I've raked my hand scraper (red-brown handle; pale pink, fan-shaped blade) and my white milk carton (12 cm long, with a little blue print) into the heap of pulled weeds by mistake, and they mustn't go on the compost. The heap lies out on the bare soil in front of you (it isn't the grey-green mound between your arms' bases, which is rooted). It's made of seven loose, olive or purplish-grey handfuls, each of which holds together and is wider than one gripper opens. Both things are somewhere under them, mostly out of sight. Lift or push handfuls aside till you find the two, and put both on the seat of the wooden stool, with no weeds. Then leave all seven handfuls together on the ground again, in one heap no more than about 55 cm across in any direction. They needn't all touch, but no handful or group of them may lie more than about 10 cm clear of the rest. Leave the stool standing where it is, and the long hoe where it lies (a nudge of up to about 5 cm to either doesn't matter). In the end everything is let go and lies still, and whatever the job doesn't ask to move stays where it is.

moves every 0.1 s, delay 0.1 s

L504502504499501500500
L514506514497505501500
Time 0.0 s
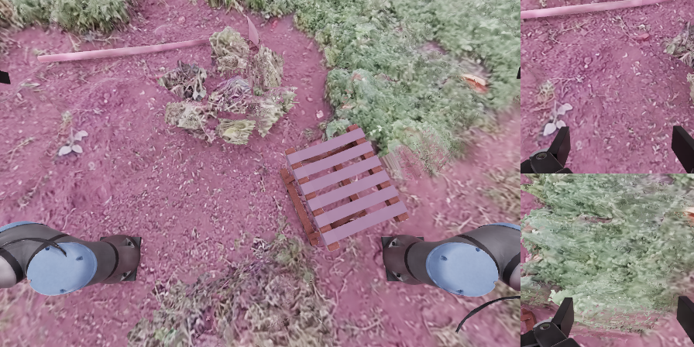C575 R634589324500589546600501498088 L366589323499589546600502499088

L531514528495511503500
L549522542492517504500
L565533550490522505500
L578544555488525506500
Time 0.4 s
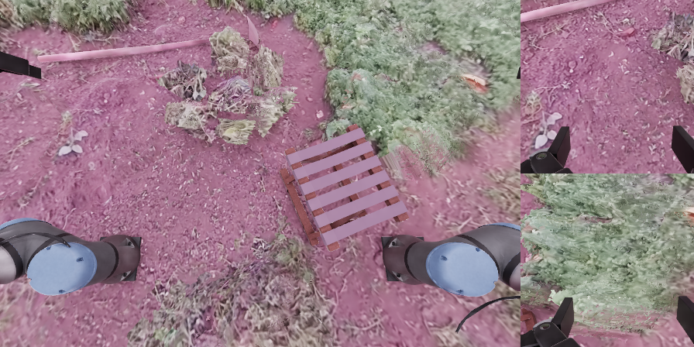C575 R634589324500589546600501498088 L378595333502592539599505485088

L589555553487528507500
L597565549486529507500
L601573540486529506500
L600579530486528506500
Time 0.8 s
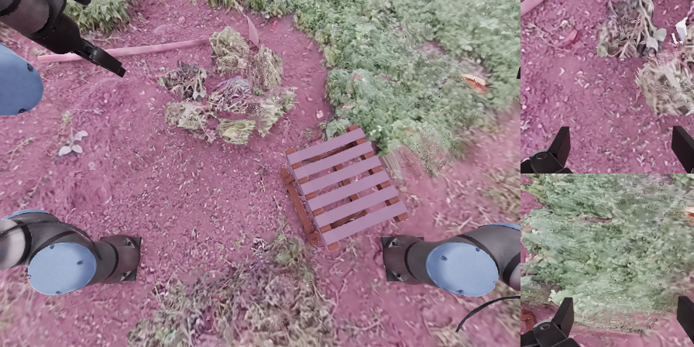C575 R634589324500589546600501498088 L410616351504597522587507451088

L594581519487527506500
L584578511489524505500
L570569503491520504500
L553554499493515503500
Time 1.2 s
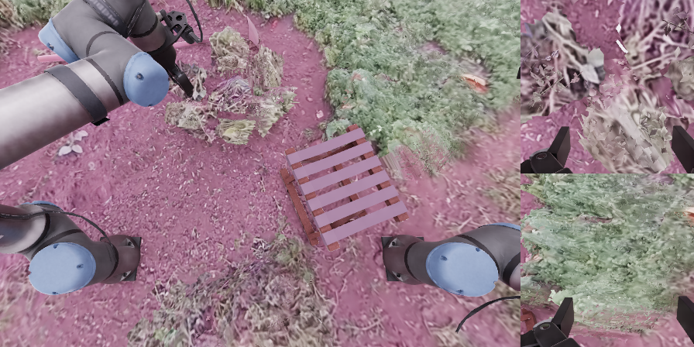C575 R634589324500589546600501498088 L442644358502600506566503425088

L533534498495510502500
L515515500498505501500
L505503501
hold
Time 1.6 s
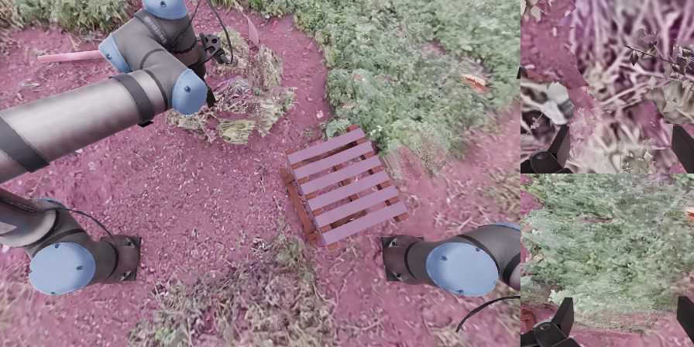C575 R634589324500589546600501498088 L453656357500600500557500418088

hold
hold
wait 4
L499506498500500500460
L499512497500500500460
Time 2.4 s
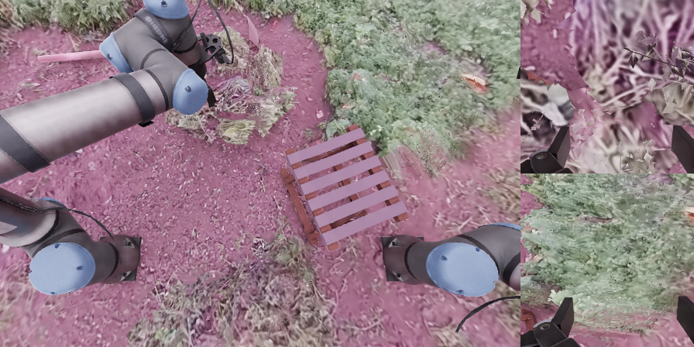C575 R634589324500589546600501498088 L454656357500600500557500418087

L498517495500500500460
L497518494499500500470
L497518494499500500486
L497518494499500500493
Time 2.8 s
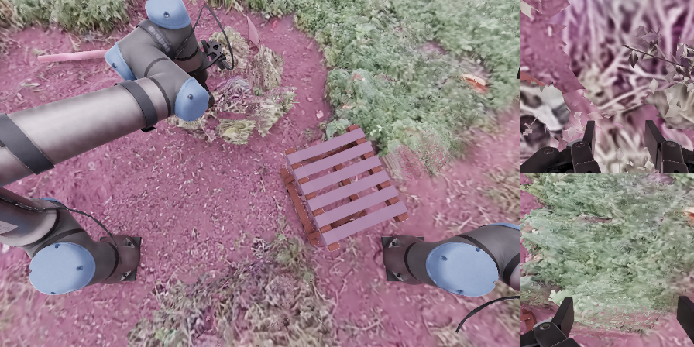C575 R634589324500589546600501498088 L453661356500600500557500418043

L497518494
L497513495
L502512498
L507511502
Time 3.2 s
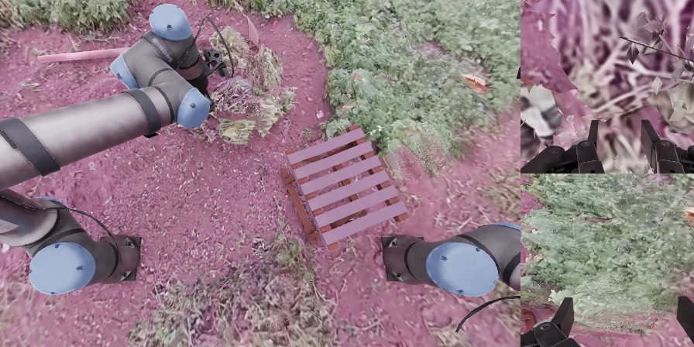C575 R634589324500589546600501498088 L453666355500600500557500418040

L510514503
L511511505
L511511505
L509508504
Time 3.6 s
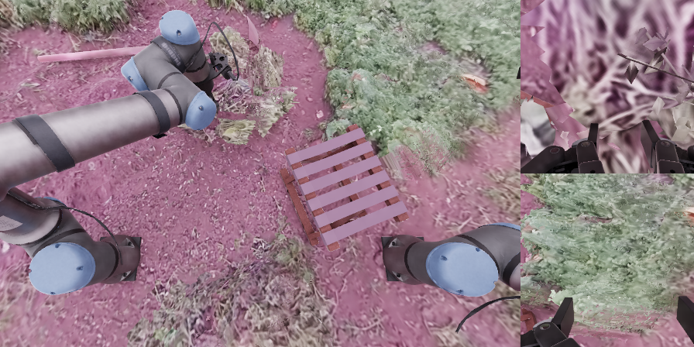C575 R634589324500589546600501498088 L456670356500600500557500418040

L510505506
L511501507
L514500510
L513500509
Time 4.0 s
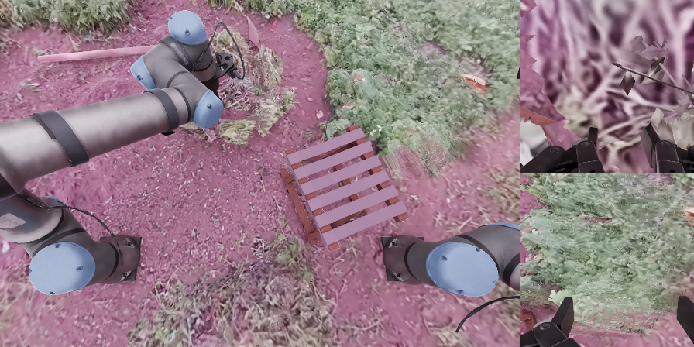C575 R634589324500589546600501498088 L460672358500600500557500418040

L513500510
L513500509
L514500509
L510501506
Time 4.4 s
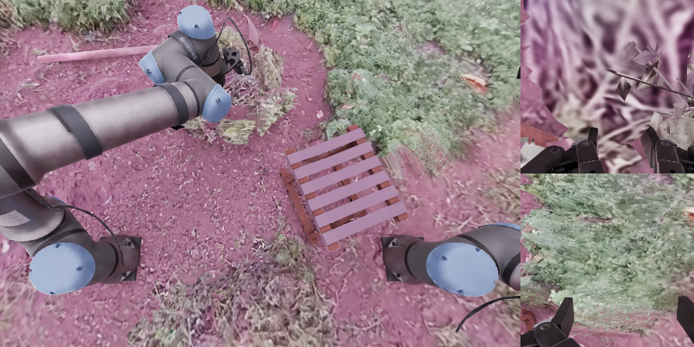C575 R634589324500589546600501498088 L465671362500600500557500418040

L510501506
L510501507
L514500510
L514500509
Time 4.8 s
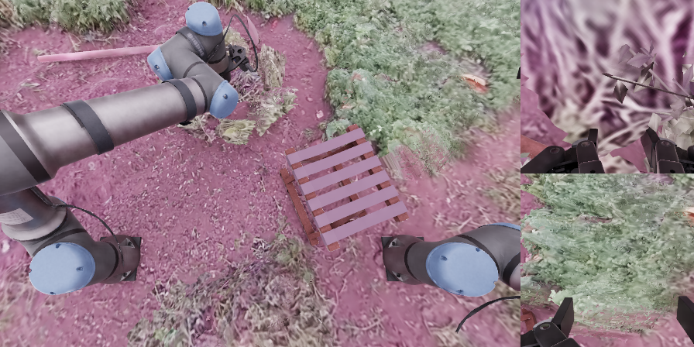C575 R634589324500589546600501498088 L469672365500600500557500418040

L514500509
L513500509
L513500510
L510501506
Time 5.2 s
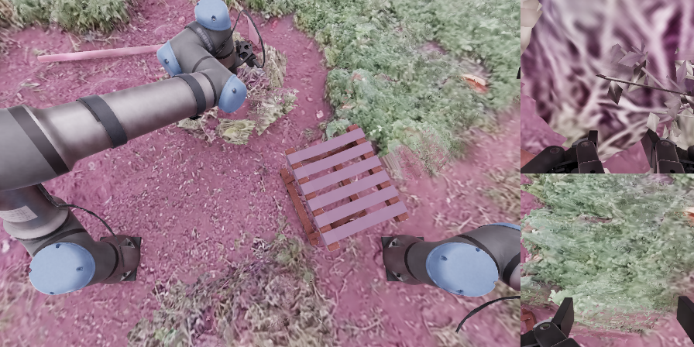C575 R634589324500589546600501498088 L474671368500600500557500418040

L510501506
L511501507
L514500510
L514500509
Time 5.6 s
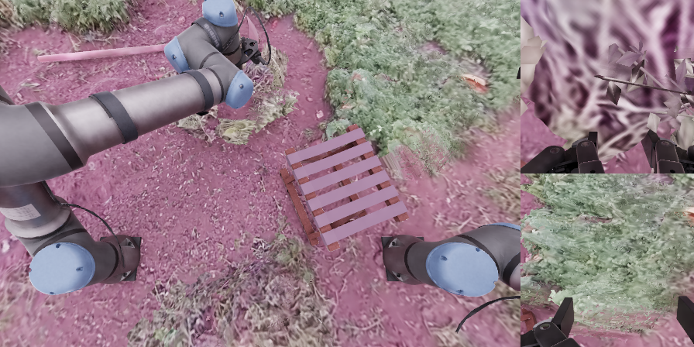C575 R634589324500589546600501498088 L478672371500600500557500418040

L513500509
L513500509
L513501509
L510501506
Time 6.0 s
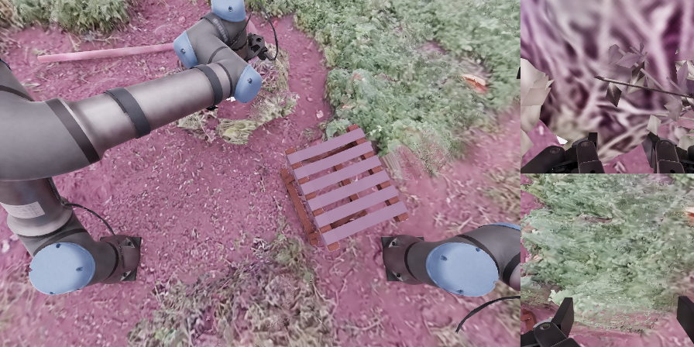C575 R634589324500589546600501498088 L482671374500600500557500418040

L510496507500504500522
L509490509500509500522
L499483503500516500521
L486481495500519500507
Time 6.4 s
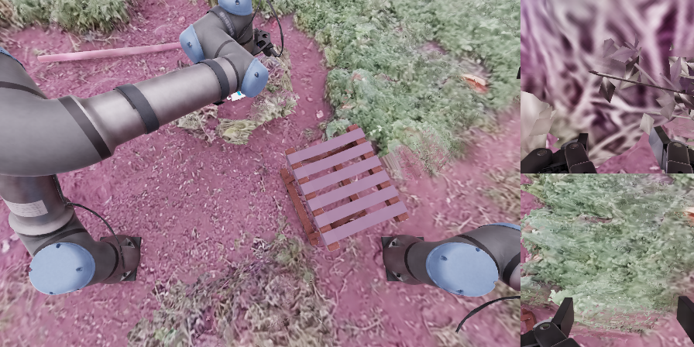C575 R634589324500589546600501498088 L486669377500600500551500414058

L478480490500521500526
L479482491500521500526
L481484491500521500525
L481485491500520500512
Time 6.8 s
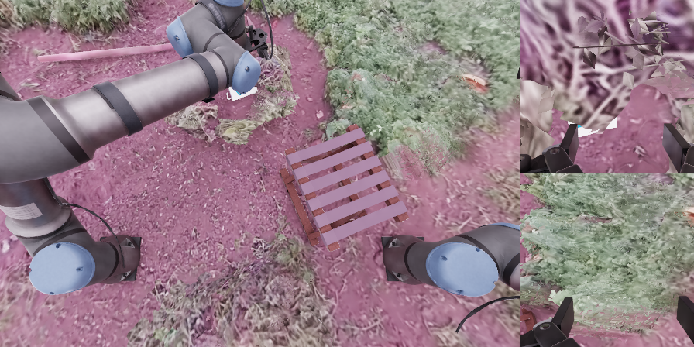C575 R634589324500589546600501498088 L480663374500600500527500404081

L482485492500520500500
L482485492500520500500
L488490495500513500500
L493495497500506500500
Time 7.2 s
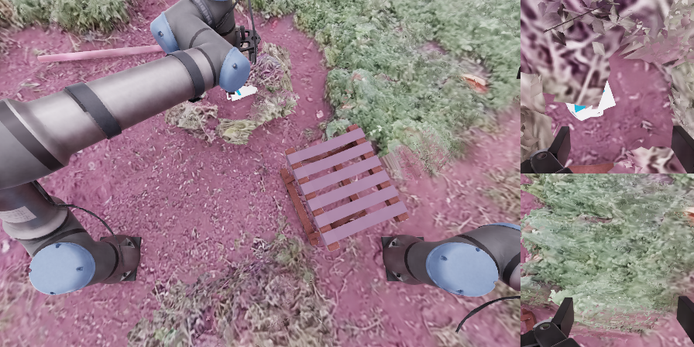C575 R634589324500589546600501498088 L475658372500600500503500400088

L498500499
L498500499
L498500499
L498500499
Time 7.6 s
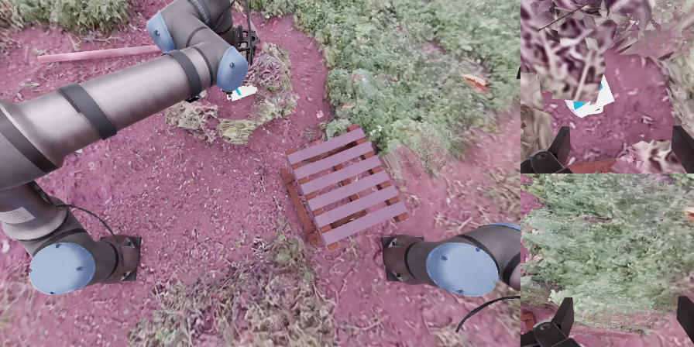C575 R634589324500589546600501498088 L474657372500600500500500400088

hold
hold
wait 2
L499506500500500498500
L499512500501500496500
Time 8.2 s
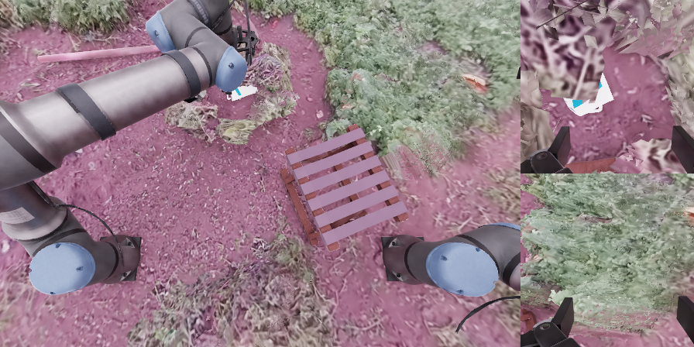C575 R634589324500589546600501498088 L474657371500600500500500400088

L498517500502500495500
L499516499502500495500
L498516499502500495500
L499516499502500495500
